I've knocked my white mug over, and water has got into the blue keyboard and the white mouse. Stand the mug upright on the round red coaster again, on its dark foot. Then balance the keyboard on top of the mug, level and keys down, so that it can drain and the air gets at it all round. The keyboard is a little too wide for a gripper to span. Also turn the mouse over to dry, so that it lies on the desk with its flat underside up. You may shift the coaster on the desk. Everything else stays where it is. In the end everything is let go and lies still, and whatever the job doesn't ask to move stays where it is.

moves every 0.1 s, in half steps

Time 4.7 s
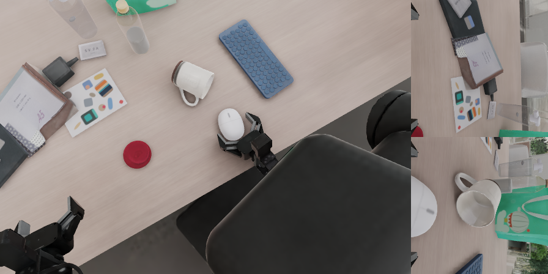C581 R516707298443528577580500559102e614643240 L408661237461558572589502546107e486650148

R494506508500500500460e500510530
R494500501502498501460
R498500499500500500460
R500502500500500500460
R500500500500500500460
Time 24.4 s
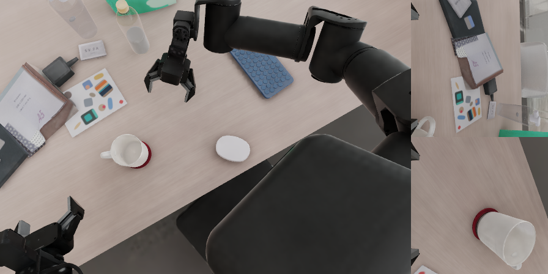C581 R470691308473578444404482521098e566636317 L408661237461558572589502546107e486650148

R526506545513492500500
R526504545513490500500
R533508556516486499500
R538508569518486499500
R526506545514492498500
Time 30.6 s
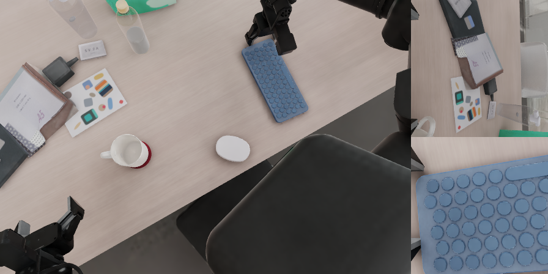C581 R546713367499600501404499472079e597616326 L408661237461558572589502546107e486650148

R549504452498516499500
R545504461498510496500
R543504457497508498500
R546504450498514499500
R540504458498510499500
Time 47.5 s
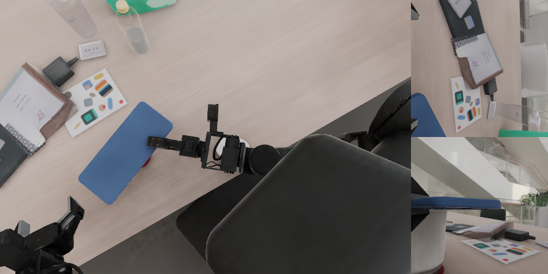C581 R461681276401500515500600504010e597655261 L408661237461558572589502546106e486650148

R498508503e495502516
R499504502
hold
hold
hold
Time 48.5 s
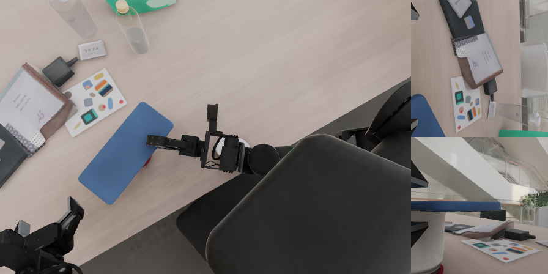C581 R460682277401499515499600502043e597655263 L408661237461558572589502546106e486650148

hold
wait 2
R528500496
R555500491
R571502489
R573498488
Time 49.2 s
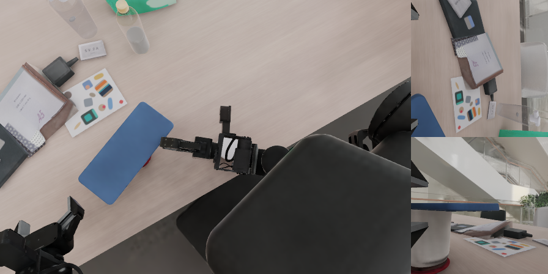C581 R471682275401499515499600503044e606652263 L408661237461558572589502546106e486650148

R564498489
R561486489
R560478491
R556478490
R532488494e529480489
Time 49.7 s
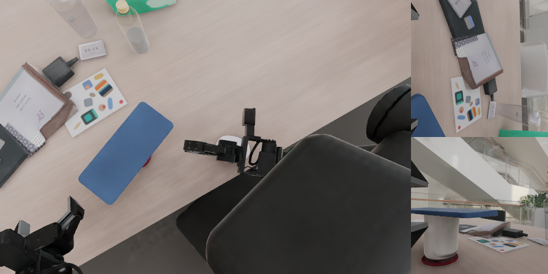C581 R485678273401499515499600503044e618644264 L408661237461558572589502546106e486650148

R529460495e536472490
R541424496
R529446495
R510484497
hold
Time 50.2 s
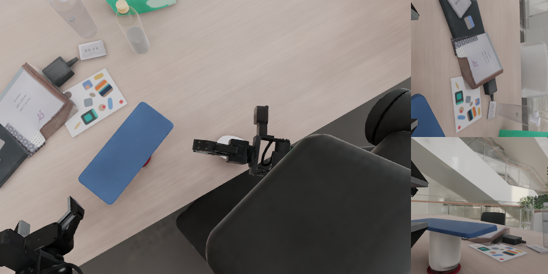C581 R491669272401499515499600502044e625638263 L408661237461558572589502546106e486650148

hold
hold
hold
hold
hold
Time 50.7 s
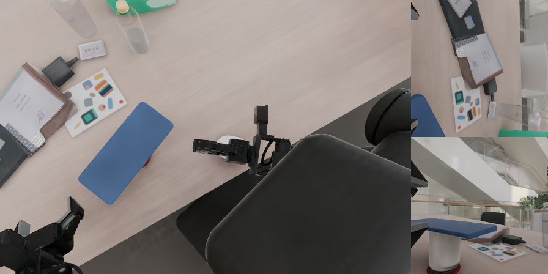C581 R491669272401499515499600503044e625638263 L408661237461558572589502546106e486650148

hold
hold
hold
hold
hold
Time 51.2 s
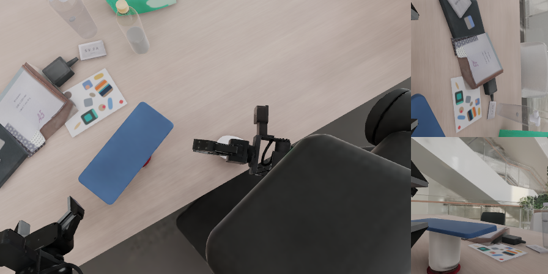C581 R491669272401499515499600502044e625638263 L408661237461558572589502546106e486650148

done
